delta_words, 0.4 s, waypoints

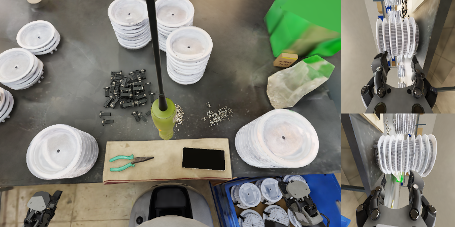R 383 588 -45, -36 12 93, -4 -99 12, 59. L -399 609 -79, 25 9 97, -2 100 -8, 60. Camera 693, 0 95 32, 100 0 0

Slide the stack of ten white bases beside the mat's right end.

done
